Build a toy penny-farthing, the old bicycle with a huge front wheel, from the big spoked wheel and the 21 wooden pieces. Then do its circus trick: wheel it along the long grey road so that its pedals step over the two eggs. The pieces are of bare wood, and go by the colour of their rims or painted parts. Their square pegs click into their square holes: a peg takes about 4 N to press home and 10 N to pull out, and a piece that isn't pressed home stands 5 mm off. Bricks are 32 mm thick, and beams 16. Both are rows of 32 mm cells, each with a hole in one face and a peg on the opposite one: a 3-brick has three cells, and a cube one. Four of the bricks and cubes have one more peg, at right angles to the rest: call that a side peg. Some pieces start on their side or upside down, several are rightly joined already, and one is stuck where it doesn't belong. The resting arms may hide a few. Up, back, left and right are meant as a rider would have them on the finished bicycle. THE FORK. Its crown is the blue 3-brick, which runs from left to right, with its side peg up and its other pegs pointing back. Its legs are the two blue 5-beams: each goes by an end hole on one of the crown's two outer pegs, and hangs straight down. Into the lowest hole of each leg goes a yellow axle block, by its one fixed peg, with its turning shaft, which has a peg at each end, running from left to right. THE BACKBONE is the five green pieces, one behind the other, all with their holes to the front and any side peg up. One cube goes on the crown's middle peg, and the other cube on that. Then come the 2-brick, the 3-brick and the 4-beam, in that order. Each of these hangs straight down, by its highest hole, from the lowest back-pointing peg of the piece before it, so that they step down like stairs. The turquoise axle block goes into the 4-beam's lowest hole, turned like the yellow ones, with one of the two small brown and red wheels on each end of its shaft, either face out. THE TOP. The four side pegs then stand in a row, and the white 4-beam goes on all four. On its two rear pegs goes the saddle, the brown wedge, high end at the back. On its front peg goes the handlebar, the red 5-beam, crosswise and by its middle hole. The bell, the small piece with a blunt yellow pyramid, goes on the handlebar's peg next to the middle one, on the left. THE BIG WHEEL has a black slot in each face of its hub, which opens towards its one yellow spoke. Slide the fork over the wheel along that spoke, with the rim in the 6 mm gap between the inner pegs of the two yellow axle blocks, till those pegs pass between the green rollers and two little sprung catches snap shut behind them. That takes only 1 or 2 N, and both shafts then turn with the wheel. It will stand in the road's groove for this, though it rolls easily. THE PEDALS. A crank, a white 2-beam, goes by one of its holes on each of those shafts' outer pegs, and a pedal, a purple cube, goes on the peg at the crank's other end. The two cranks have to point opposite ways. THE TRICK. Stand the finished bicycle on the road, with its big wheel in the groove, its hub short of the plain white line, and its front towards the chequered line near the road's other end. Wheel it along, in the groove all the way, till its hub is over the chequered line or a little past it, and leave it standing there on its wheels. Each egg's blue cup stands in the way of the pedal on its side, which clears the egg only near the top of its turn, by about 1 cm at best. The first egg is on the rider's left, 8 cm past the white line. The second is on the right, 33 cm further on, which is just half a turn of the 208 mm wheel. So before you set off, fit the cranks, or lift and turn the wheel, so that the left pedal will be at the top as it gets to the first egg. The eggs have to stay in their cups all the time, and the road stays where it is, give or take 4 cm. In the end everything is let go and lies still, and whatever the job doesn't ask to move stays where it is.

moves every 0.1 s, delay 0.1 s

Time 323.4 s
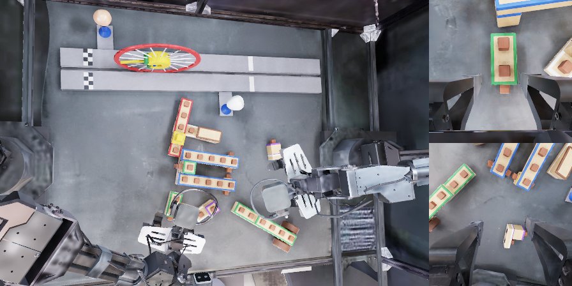C574 R580676242482598498463496593050 L526707221512587547404498528046

R443521479504471490500 L466448529485516507500
R442521479503471493500 L465450536483516502500
R442519479502471495500 L465452536483516499500
R441519480501472497500 L465454535484516493500
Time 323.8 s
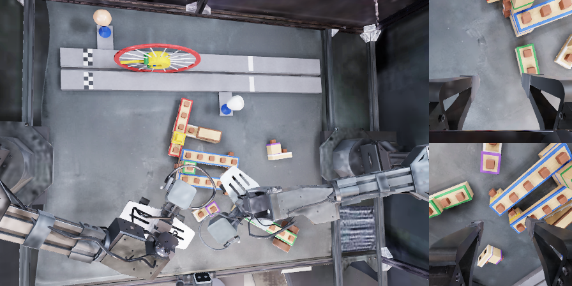C574 R561688235499600500431499572050 L516688230514595528412499548049

R441517480500472498500 L465455534485516489500
R443515480499473501500 L465457533487515484500
R446514481499475502500 L466460532490513481500
R453511483499479504500 L470467527494510480500
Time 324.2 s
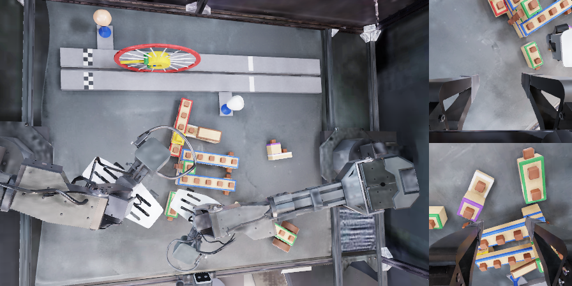C574 R541700227504600501410503544050 L503670243533594507426521564049

R462509485499482505500 L474472522497508481500
R475505490499488505500 L481480516499506484500
R486501494499494504500 L486485513500504487500
R492493497498498504500 L493494506500502493500
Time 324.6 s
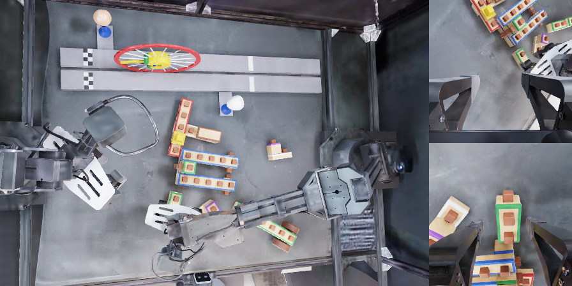C574 R530710223503600502404502526050 L493659251555583501440539570049

R494486498498499504500 L499501501
R495481498498499504500 L502505499
R497481499499499503500 L503505498
R497481499499499503500 L502505498
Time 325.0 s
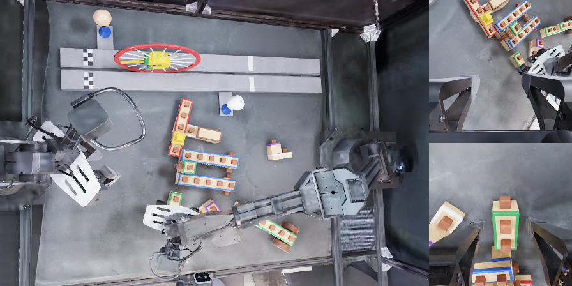C574 R529712222502600501403502525050 L492657252560580501442542570049

R497481499499499503500 L502505499
R497482499499499503500 L502504499
R497483499499500503500 L502503499
R497487499 L501502499
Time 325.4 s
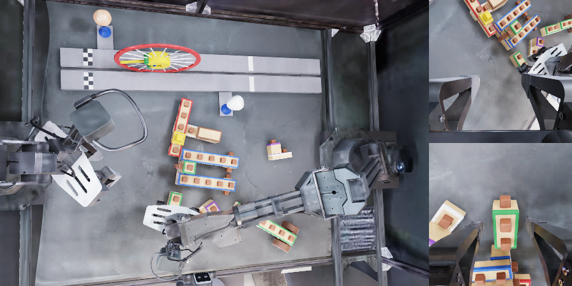C574 R529710222501600501403501525050 L492657252559581500442542570049

R498491500
R499495500
R499498500
hold
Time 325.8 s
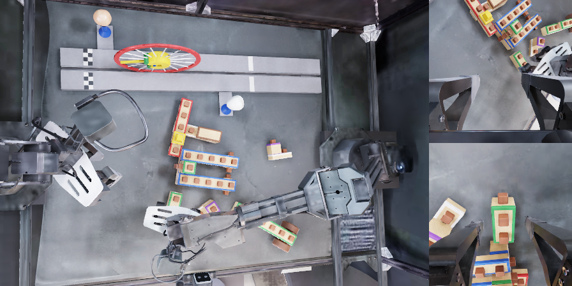C574 R529708222500600501403500524050 L492658252559581500442542570049

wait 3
R501510500
R500519500
R502526501
R503529501
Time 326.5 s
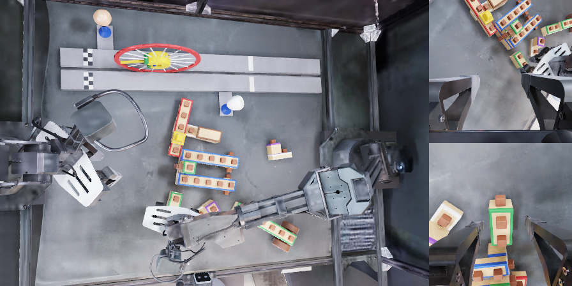C574 R528708222498600500403498524050 L492658252559581500442542570049

R505524501
R505519502
R506517502500500497500
R506516502500500497500
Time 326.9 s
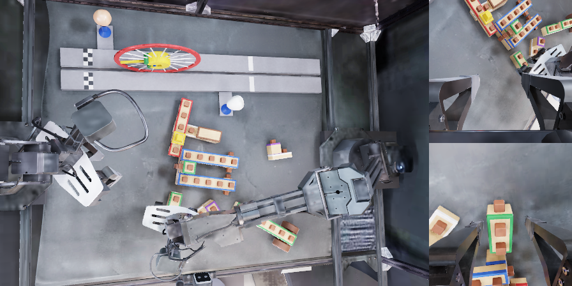C574 R527712222496600500403497524050 L492658252559581500442542570049

R506515502501500497500
R505513503501500497500
R504511502
R503508502
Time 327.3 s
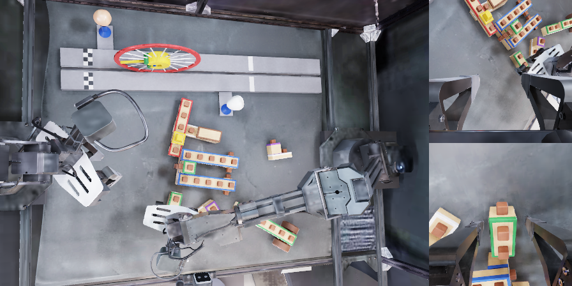C574 R528714222498600500403498524050 L492658252559581500442542570049

R501505502500500499460
R501503501500500499460
R501502501500500499464
R501501500500500499470
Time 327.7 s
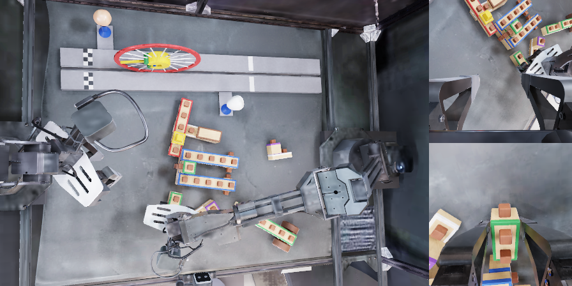C574 R529715222499600500403499524031 L492658252559581500442542570049

R500501499500500500470
R500501499500500500470
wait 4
R500489500
R500477500
R500459504499510501490
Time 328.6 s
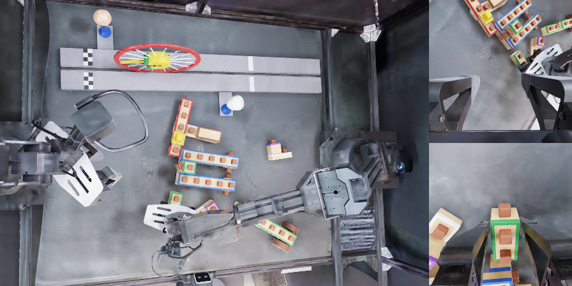C574 R529715222500600500403500524031 L492658252559581500442542570049

R499443507499520504490
R498434510498530507490
R497429513497535509490
R498435517497536509490
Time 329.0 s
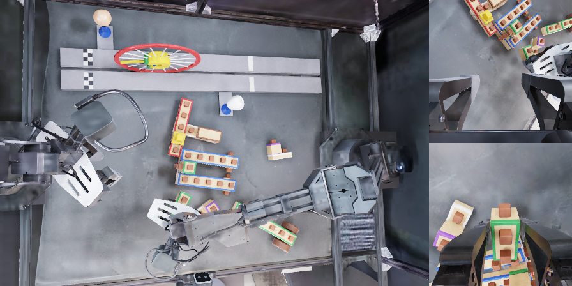C574 R531703224500600500413500549030 L492658252559581500442542570049

R500440518497536508490
R503450523497536506490
R506459527498537503490
R509470533498537501490
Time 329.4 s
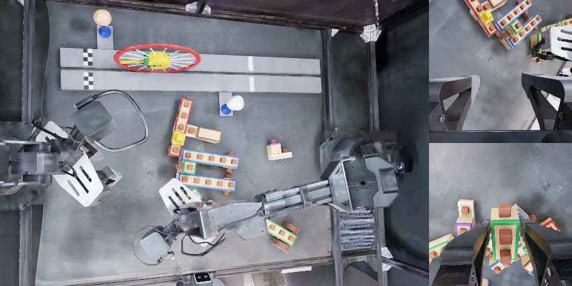C574 R531688230495600499444498583030 L492658252559581500442542570049

R511477537499537500490
R511483538499535499490
R511486537499534499490
R510492532500529499490
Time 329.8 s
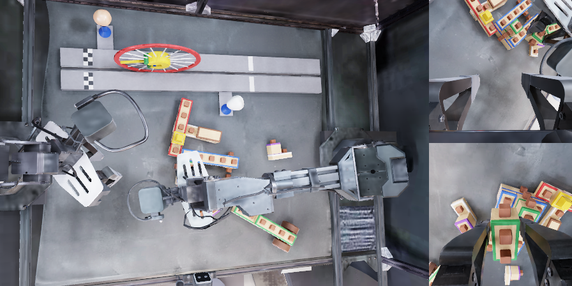C574 R534685242498600500486500599030 L492658252559581500442542570049

R509494528500525500490
R506500518500515501490
R502504509500507502490
R500499503501503503490
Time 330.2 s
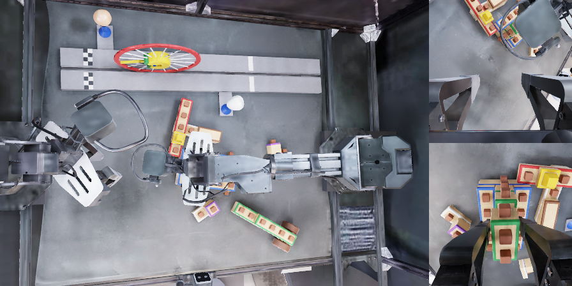C574 R537687250502600500512499599030 L492658252559581500442542570049

R499494502501502503490
R500494501
R500494501
R500494501
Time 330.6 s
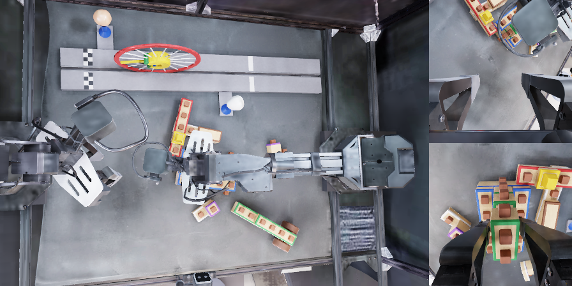C574 R537688250501600500514500599030 L492658252559581500442542570049

R500494501
R500495501
R500494500
R500495501
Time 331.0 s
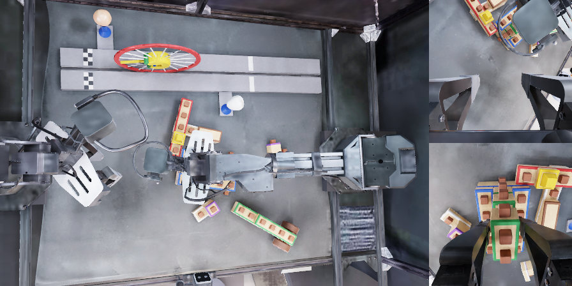C574 R537688251500600500515500599030 L492658252559581500442542570049

R499495500
R499497500
R499498500
R499498500
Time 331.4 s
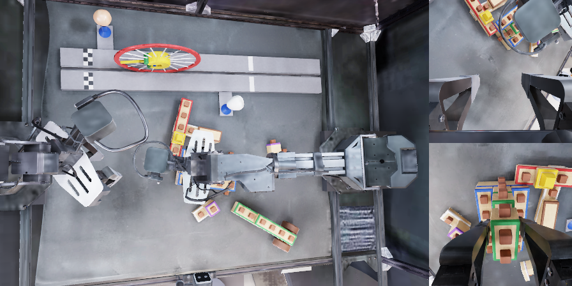C574 R537688251500600501515499599030 L492658252559581500442542570049

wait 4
R498500500
hold
hold
hold
R500502500
R500503500
R500504500
R500506500
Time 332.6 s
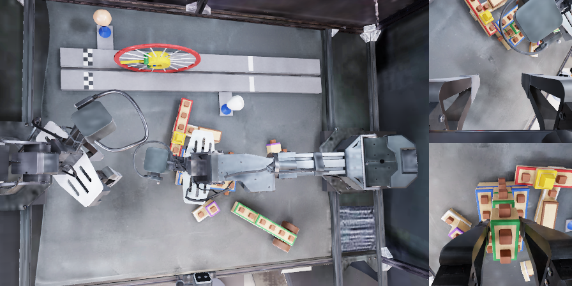C574 R537687251499600501515500599031 L492658252559581500442542570049

R501507500
R503507500
R503507500
R503506499
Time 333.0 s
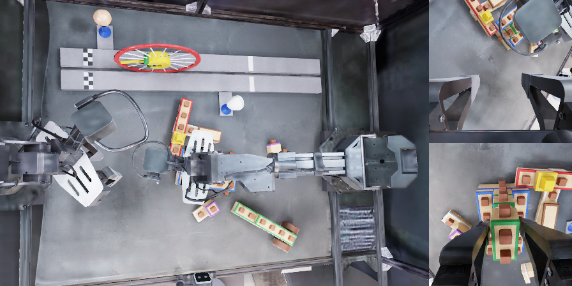C574 R536688251498600501515500599031 L492658252559581500442542570049

R503505500
R502504500
R503504500
R502504500
R502503499
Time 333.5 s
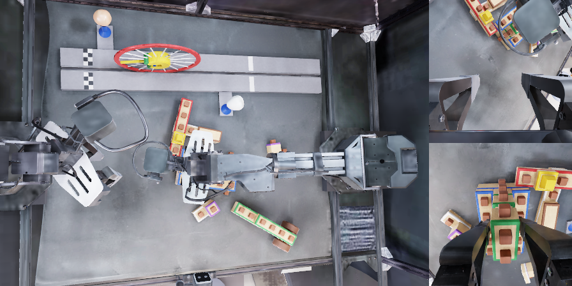C574 R537688251499600501515500599031 L492658252559581500442542570049

R501502500
hold
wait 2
R501506500
R502511500500500498490
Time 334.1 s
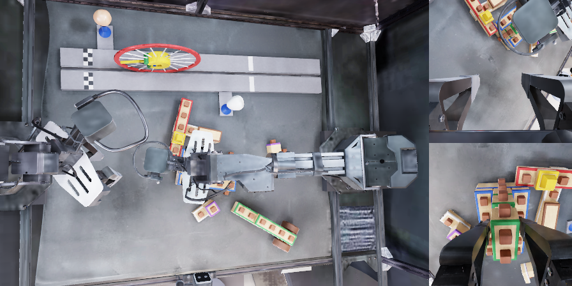C574 R537689251499600501515499599031 L492658252559581500442542570049

R502514501
R503517501500500497490
R503516500500500497490
R503514500500500497490
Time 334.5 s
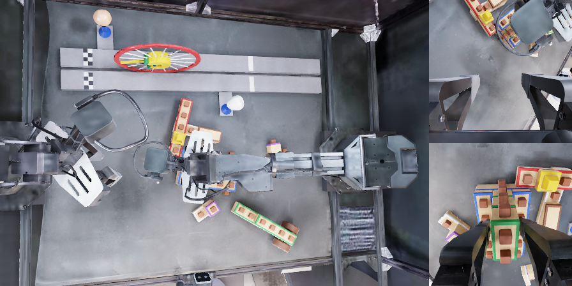C574 R537691251499600501515499599031 L492658252559581500442542570049

R502512500
R502512500
R500501500500500499490
R499492500500499500490
R499493500
R498495500
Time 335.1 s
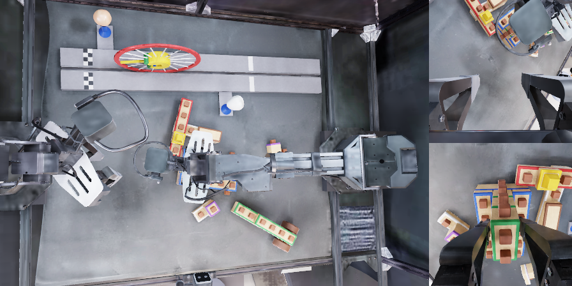C574 R538691251500600501515499599031 L492658252559581500442542570049

R496495500
R496496500
R496496500
R497497500
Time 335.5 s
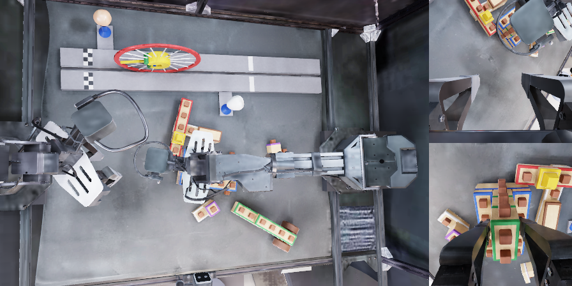C574 R538690251500600501515499599031 L492658252559581500442542570049

R498499500
R499500499
hold
hold
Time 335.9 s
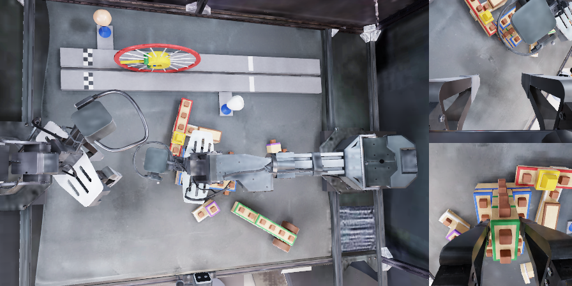C574 R537689251499600501514499599031 L492658252559581500442542570049

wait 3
R500503500
R500507500
R500505501500500500514
R501504500500500500513
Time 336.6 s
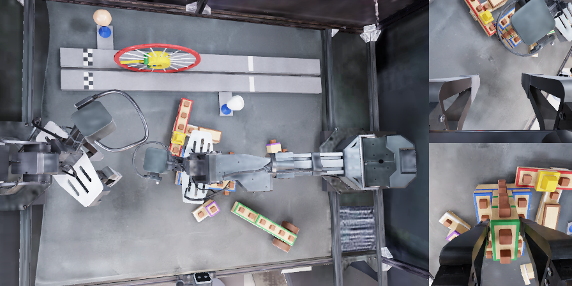C574 R537690251499600501514499599031 L492658252559581500442542570049

R502503501500500500510
R502503500
R503491501
R504478500
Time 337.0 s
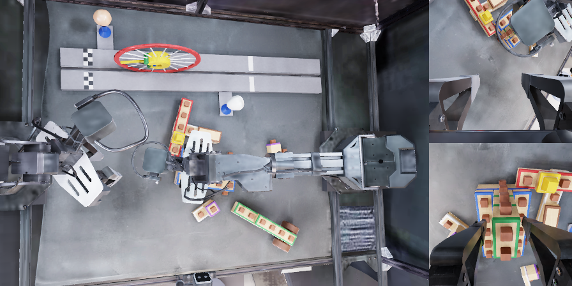C574 R536690251498600501514499599042 L492658252559581500442542570049

R521465500500500500508 L510507504503503504500
R537457499500500502508 L520514508506507509500
R554460499500500505505 L535522514509513513500
R563469498499500506500 L545525517511517514500
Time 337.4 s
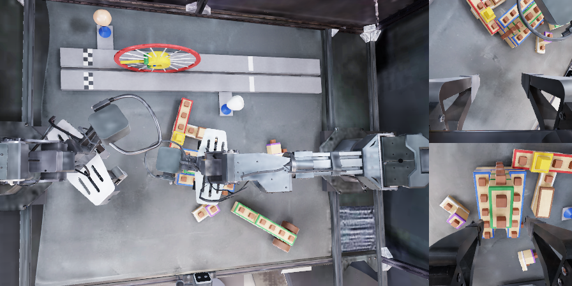C574 R545680251499600501514499599049 L496662253552586500445533576049

R567477499499500509500 L551530520510520514500
R569480498500500511500 L553532520509522513500
R569482499500500515500 L555533522507523510500
R569483499500500517500 L555533522506524507500
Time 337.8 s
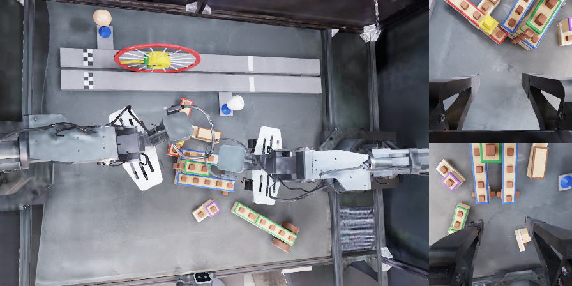C574 R568670251487599500514502599049 L513676260533594500464513592049

R567486499499501520500 L555533522505525504500
R565488499499501521500 L556531523505525502500
R555492498499500521500 L554530522505525500500
R546497498500500520500 L553528521504524498500
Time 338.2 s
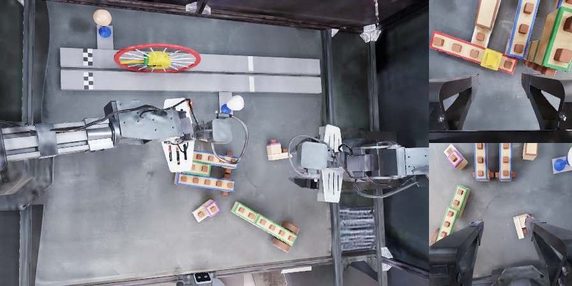C574 R591662252461592498512507599049 L531690267524597496496505600049

R534501499500500515500 L545525517503519497500
R524503499500500512500 L539520515503516496500
R513506499500500505500 L527515510502509496500
R504509499 L518511506501504496500
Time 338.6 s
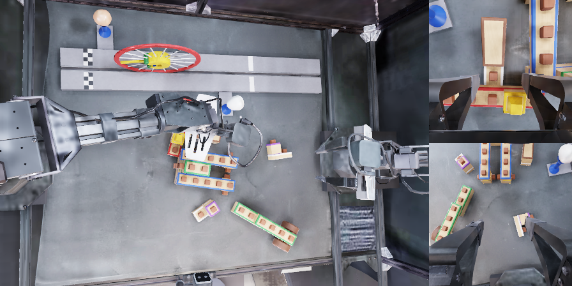C574 R604658252442581498510510599049 L544703273522597494521501598049

R500510499 L511501504500500496500
R498510499499500497500 L508494504500499497500
R498510499499500497500 L506489504500499497500
R498510499500501497500 L505488504500499497500
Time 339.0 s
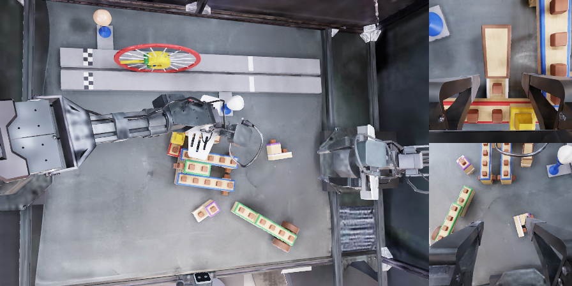C574 R605658252440580497510511599049 L547708273523597494524501597049

R498508500 L504488504500499497500
R499505499 L504488504500499497500
R500502499 L504489503500500497500
L504490502
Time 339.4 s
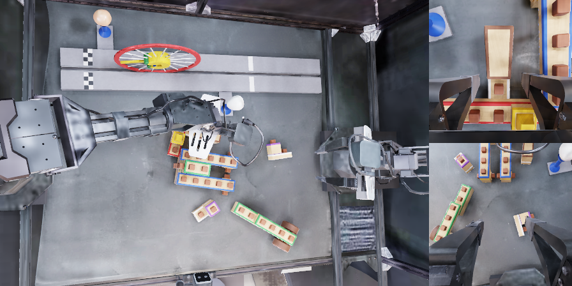C574 R604660252442581498511510599049 L547707274523597494523501597049

L503491501
L502493500
L500497500
hold
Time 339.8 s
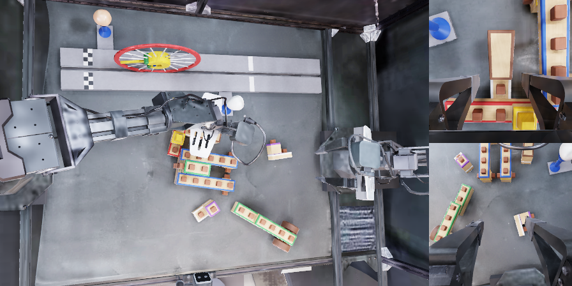C574 R604660252442581498511510599049 L548705274525597494523500597049

hold
hold
L502510499
L505519498
L504527497
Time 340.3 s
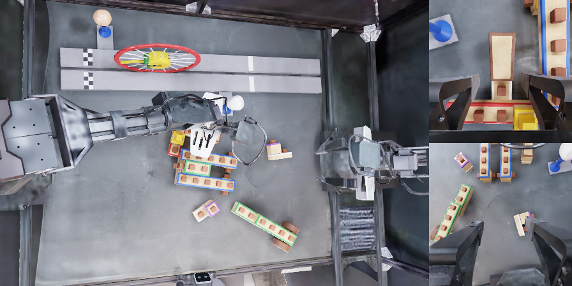C574 R604660252442581498511510599049 L549705274527596494523499597049

L502532496
L500525495
L497518495
L497513495
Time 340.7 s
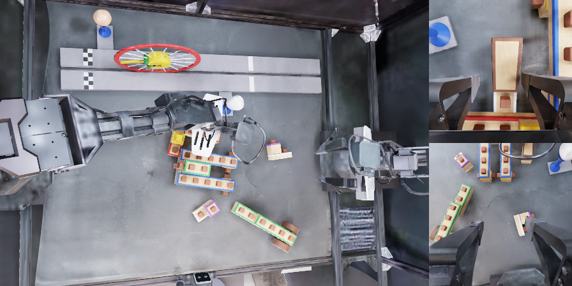C574 R604660252442581498511510599049 L551710275528596495522499597049

L496512495
L496512495
L496511495
L497508496500501502460
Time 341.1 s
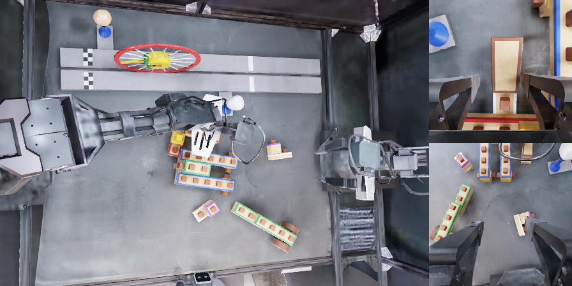C574 R604660252442581498511510599049 L551711275527596494522499597049

L497506497500501501460
L498504498500501501465
L498504499500500501470
L498504500500500501470
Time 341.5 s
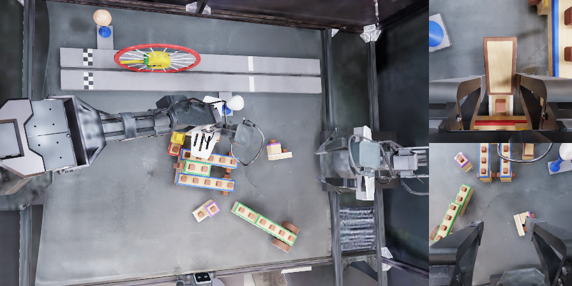C574 R604660252442581498511510599049 L551713274526596494523500597031

L497504499500500501470
L498504499
L497504499
L497504500
L497504499
L497504499
L497504499
L497504499
L497504500
L497504500
L497504499
L497504499
L497504500
L497504499
R488505500500500497500 L497491499
R477509500501500495500 L497477499
R461512501502500493500 L482460498501501500490
R449513501502501493500 L472443498503501498490
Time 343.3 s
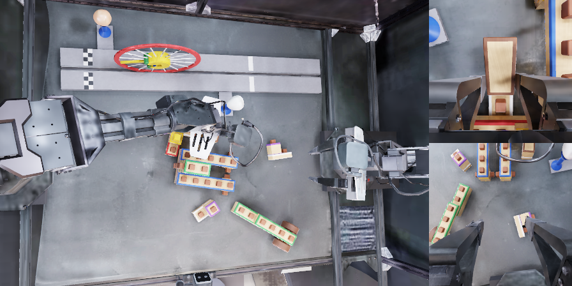C574 R600663252447585499511509599049 L548711273524597494524501597031

R441517501503501494500 L457440498504501497490
R438518500503501496500 L447445497504502497490
R437518500504501499500 L442450496504502496490
R436518500503501500500 L441452497505501495490
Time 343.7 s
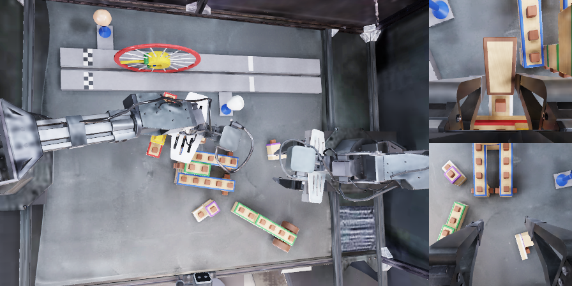C574 R580672251455589502514504599049 L534692272526597497527496596031

R435517501503501502500 L441453496506502493490
R435516501503501504500 L441455497506502491490
R438516501503501505500 L442457496507501488490
R441516500502500506500 L442459497507501486490
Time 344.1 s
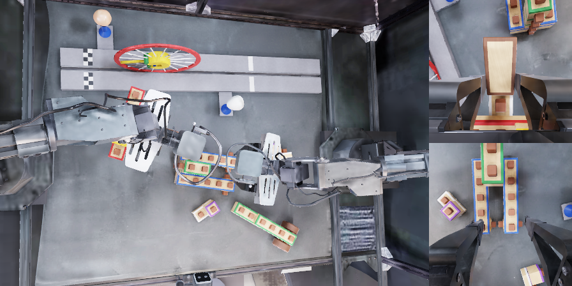C574 R559681251455589506515501599049 L513674269535593503528486595031

R451516500502500506500 L449466497506501486490
R460515502501500505500 L455471498506500486490
R472512502501500504500 L466480499505500489490
R480508503500500504500 L473485500504500491490
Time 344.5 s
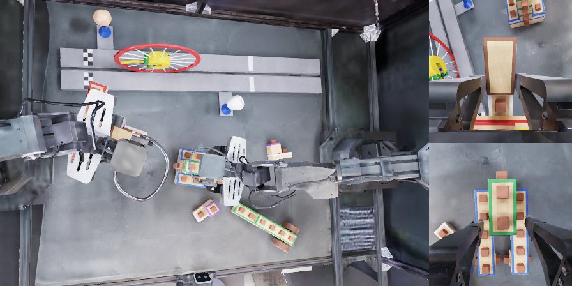C574 R544691250453588508515500599049 L495661267552585510526473593031

R487500503500500503500 L486494500502500496490
R492493503500500503500 L495500501
R495489503500500503500 L500504502
R495487503500501503500 L501504502
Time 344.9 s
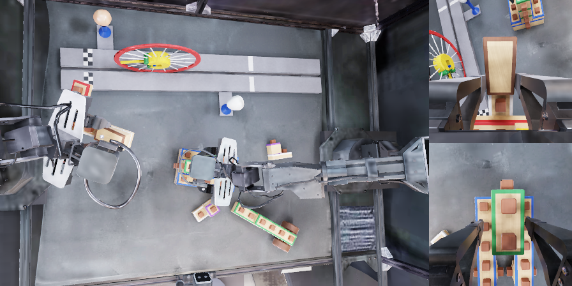C574 R541695250453588507515500599049 L490657267559580512524469592031

R495487503500501503500 L501503502
R496488503500500503500 L501503502
R497491503 L501503501
R498491503 L501502501
